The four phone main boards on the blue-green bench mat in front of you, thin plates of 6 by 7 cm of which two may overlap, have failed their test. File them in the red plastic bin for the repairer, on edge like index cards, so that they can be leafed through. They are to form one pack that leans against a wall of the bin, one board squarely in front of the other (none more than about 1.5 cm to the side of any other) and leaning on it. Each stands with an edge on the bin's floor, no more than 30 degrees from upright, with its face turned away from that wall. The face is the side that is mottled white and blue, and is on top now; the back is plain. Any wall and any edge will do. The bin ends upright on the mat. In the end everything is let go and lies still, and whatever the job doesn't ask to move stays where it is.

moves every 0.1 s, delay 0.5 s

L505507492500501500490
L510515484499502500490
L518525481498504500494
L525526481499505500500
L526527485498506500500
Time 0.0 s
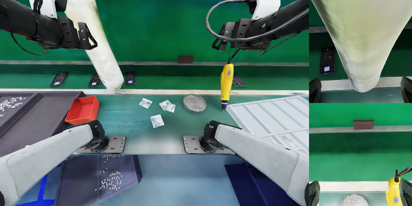C553 R569528341498557582600502501098 L435527341503555584600500497098

L525529491498505500500
L524528496500505500500
L525530499501505500500
L517519501503502500500
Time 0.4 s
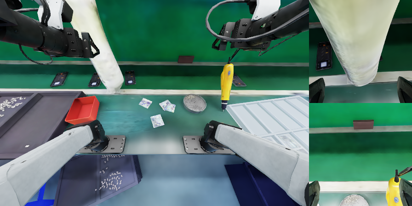C553 R569528341498557582600502501098 L438533337505556582600500494089

L517515504504502500500
L520515507505503499500
L525521507505505499500
L519515507505503499500
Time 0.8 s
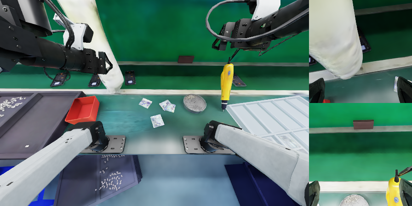C553 R569528341498557582600502501098 L448545332513560579599500483089

L519513508506502498500
L522512509506503498500
L528520508505505497500
L522514508505503497500
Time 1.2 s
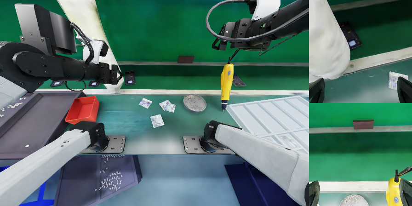C553 R569528341498557582600502501098 L456554332519561577597500476089

L522515506504502497500
L524515504505503497500
L528521502504504497500
L521516503503502497500
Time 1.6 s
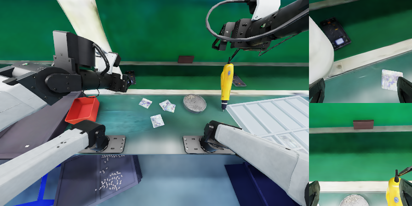C553 R569528341498557582600502501098 L463562332524561576595500469089

L519515501503502497500
L520514500503502497500
L521518496502503498500
L519518497501502498500
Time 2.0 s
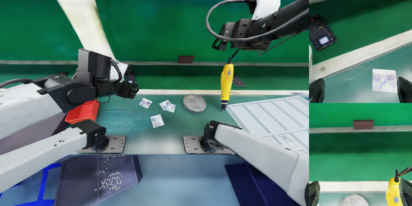C553 R569528341498557582600502501098 L472572331531561573592500461089

L512507501503500497500
L508503503503499497500
L506503502503499498500
L506506500502500499500
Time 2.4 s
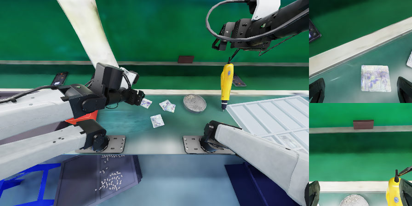C553 R569528341498557582600502501098 L479581328535563570589499455089

L505508499501500500500
L503507500
L503506501500499500500
L503505500
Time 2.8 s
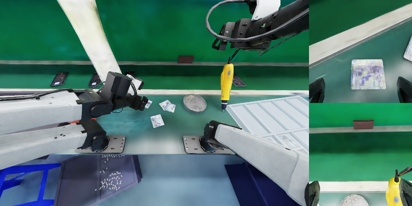C553 R569528341498557582600502501098 L482587327536564567588500453089

L504504500
L503504500501500499500
L502502501
L501499502
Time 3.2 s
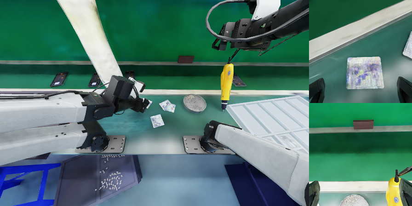C553 R569528341498557582600502501098 L484590326537565566587500452089

L501498502
L501498502
L501498502
hold
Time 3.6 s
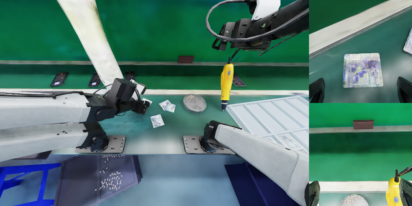C553 R569528341498557582600502501098 L484593325536567565587501451089

hold
hold
hold
hold
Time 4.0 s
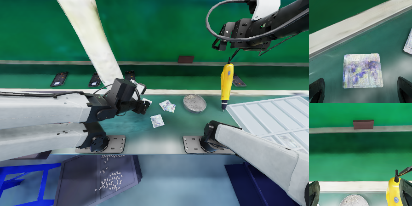C553 R569528341498557582600502501098 L484593325536566565587500451089

hold
L501509501500499500500
L503516503500498499500
L505519504
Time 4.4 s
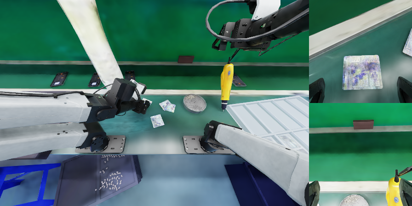C553 R569528341498557582600502501098 L485592325537566566587500451089

L507515504502498498500
L508503506504498496500
L509496507506499495500
L505498505504499496500
L502503501502500498500
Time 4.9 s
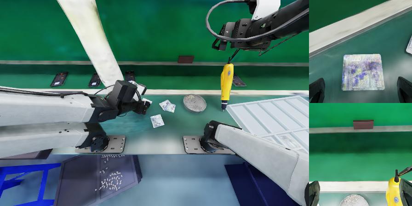C553 R569528341498557582600502501098 L484596325535567565588501452089

L501504499
L501505499
L500506498
L500506497
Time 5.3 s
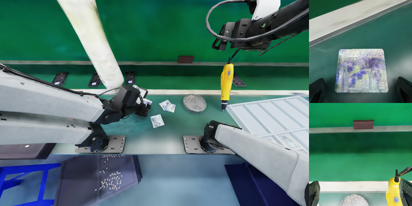C553 R569528341498557582600502501098 L485601326534567566589500454089

L499506495
L499507495498501501462
L499507495498501501462
L499506495498501501480
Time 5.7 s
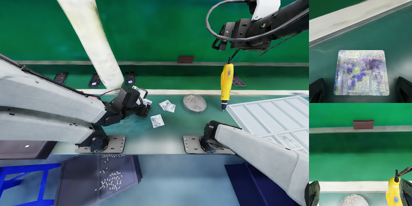C553 R569528341498557582600502501098 L486601326535565568589500454089

L499507494497502501486
L499506494497502502486
L499506494497501502486
L498506495497501502490
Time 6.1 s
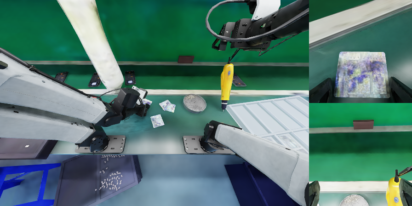C553 R569528341498557582600502501098 L486601327535563569589500455068

L498506495497501502490
L498506496497501502490
L498506496497501501490
L498506496497501501490
L498505496
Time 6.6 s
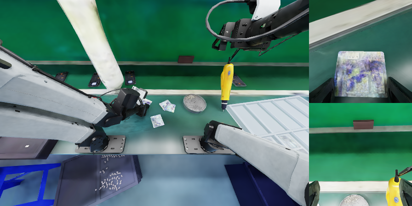C553 R569528341498557582600502501098 L486601327535562570589500455065

L499504497
L499505496
L499505497
L500504497
L500491499499500500490
L500478501501499500490
L493468501497502502490
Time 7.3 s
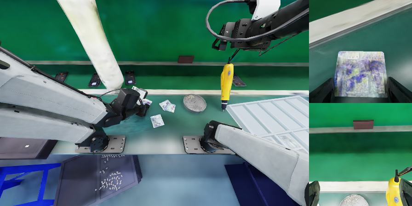C553 R569528341498557582600502501098 L486601326536562570589500455065

L488459505494504504490
L482460506491507507490
L478471501488511511490
L474486493486515514490
L474489490486517514490
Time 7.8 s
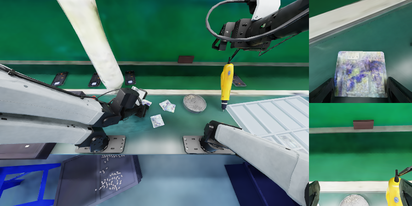C553 R569528341498557582600502501098 L485601325536565567588499453065

L474486490488518514490
L473481492490519513490
L470478493492520513490
L466478492493520514490
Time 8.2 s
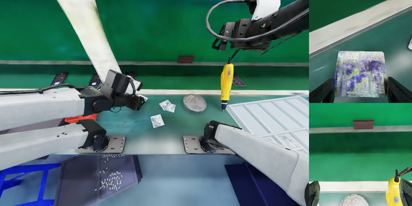C553 R569528341498557582600502501098 L479591325535575556587496451065

L464477491494521514490
L461477491495521515490
L471480496498517512490
L470480497498518512490
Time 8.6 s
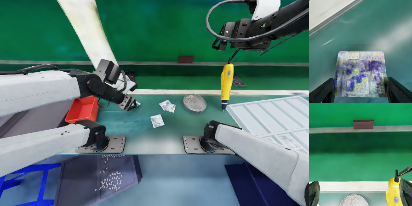C553 R569528341498557582600502501098 L468590319529589534581495442065

L464478498498518514490
L465479503500514513490
L462477503501516515490
L458477502499517517490
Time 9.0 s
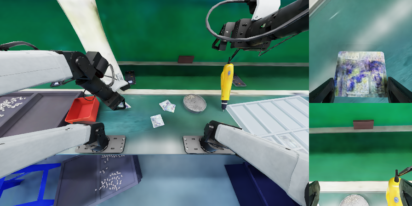C553 R569528341498557582600502501098 L457586314523596517573495432065

L461479504500515516490
L458479505499516517490
L454479503498517518490
L458481505500514517490
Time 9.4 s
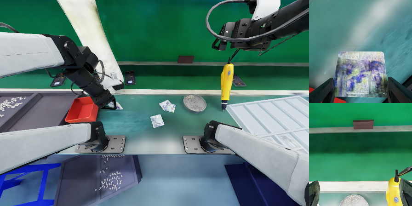C553 R569528341498557582600502501098 L449581311518598507565494424065

L455481507499516518490
L451482506498517520490
L457484508499514518490
L453486509500515520490
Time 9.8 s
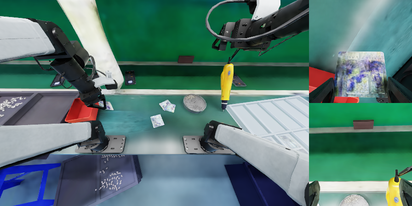C553 R569528341498557582600502501098 L440577309508600500556495418065

L449486509499516521490
L455487511500513518490
L454488515501513519490
L456489516503513519490
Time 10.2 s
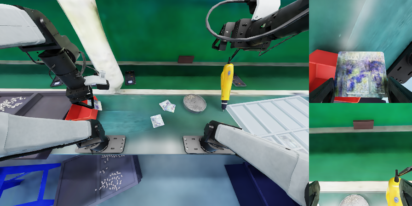C553 R569528341498557582600502501098 L430573308497600494547496412065

L455490516503512519490
L460490516503510518490
L464493516503509516490
L468495514503508515490
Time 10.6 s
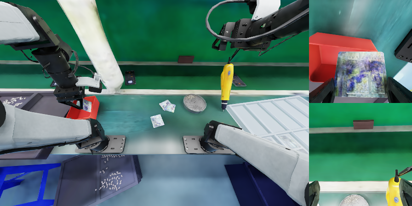C553 R569528341498557582600502501098 L421572307486598489538495407065

L470496513503506514490
L472496512503505513490
L472495512503505512490
L473496511503504512490
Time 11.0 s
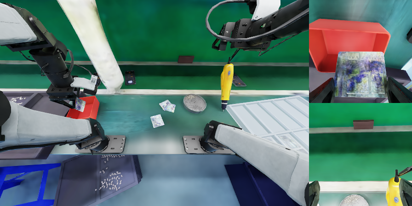C553 R569528341498557582600502501098 L413572308476597490529497404065

L474496511503504512490
L476495511503504512490
L479493511503503511490
L481492510503502510490
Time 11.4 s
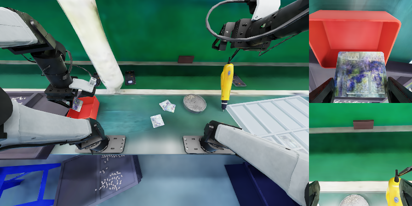C553 R569528341498557582600502501098 L409573309470595491524499403065

L482492509503501509490
L483492509503501508490
L483492508503501508490
L486493508503500507490
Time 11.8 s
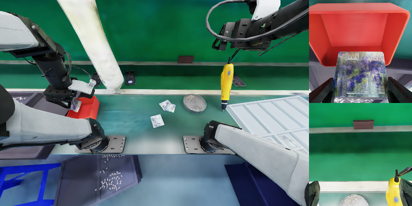C553 R569528341498557582600502501098 L407574310467594492521499402065

L490493507502500506490
L494495505502500504490
L497496504
L499496503
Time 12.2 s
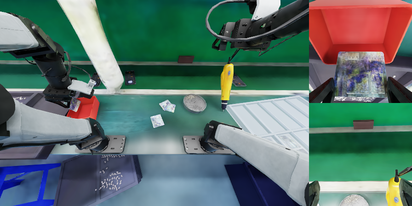C553 R569528341498557582600502501098 L406574310466594493520500402065

L500497502
L501498501
L501499500
hold
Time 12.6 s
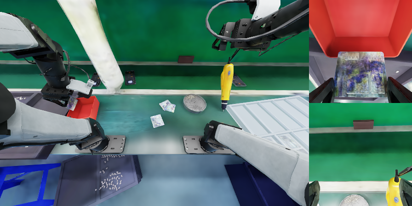C553 R569528341498557582600502501098 L402573311460591494520502402065

L498512497
L495524495499499499490
L496525495
L497528495
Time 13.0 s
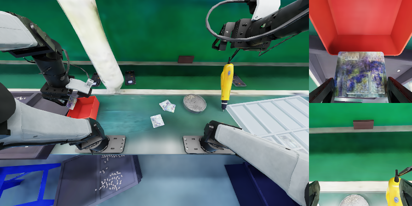C553 R569528341498557582600502501098 L402572312459591495520503402065

L497528498
L497530496
L497527497
L498523499
L499520499
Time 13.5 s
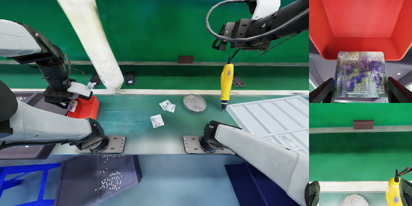C553 R569528341498557582600502501098 L401577311459591494521503402065

L500519498
L500518497
L501518497
L502515496
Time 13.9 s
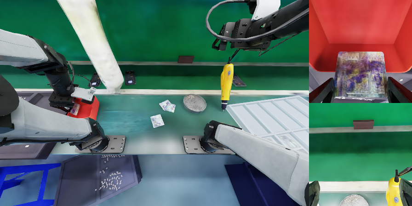C553 R569528341498557582600502501098 L400583311459591494521503402065

L502515496
L502515495
L503514495498499497490
L504512495498499497490
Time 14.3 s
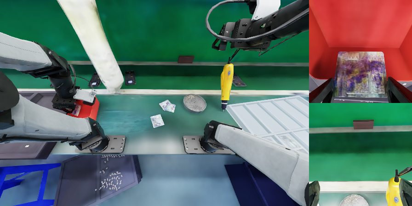C553 R569528341498557582600502501098 L399586311458591495520504402065

L504510495499499497490
L504509495
L504509495
L504509494498499497490
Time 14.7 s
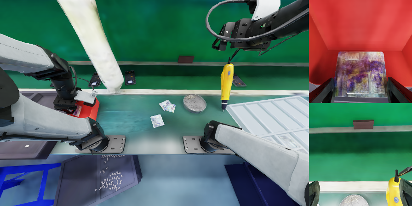C553 R569528341498557582600502501098 L398588311458591495520504402065

L504508495
L503505497
L502503498
hold
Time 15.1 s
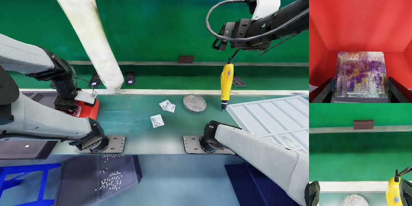C553 R569528341498557582600502501098 L398589311458591495521504402065

hold
hold
hold
L500500499500500500514
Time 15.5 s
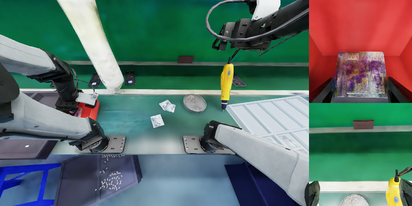C553 R569528341498557582600502501098 L399591310459591493521502402065

L500500499500500500512
L500500500500500500510
hold
hold
hold
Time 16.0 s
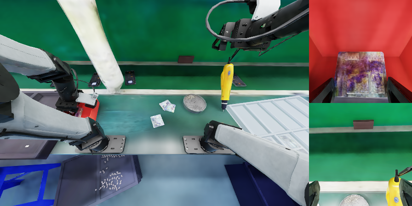C553 R569528341498557582600502501098 L399591310460591493521502402065

L504497501
L509495502
L513485503
L515474503
L524467502502499496500
L532466500504498492500
L537473495502498489500
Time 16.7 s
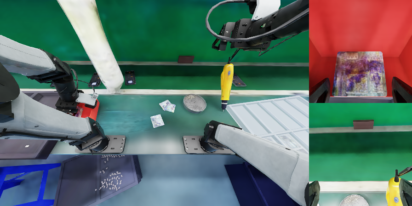C553 R569528341498557582600502501098 L399591310460591493521502402076

L544483491501498486500
L548488491501497484500
L552490492502497483500
L539490494503497486500
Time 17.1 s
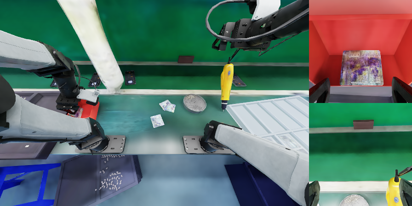C553 R569528341498557582600502501098 L404585311461592495520503402076

L540494497503496486512
L543497499503496485512
L550499501504497484507
L539499499504497487500
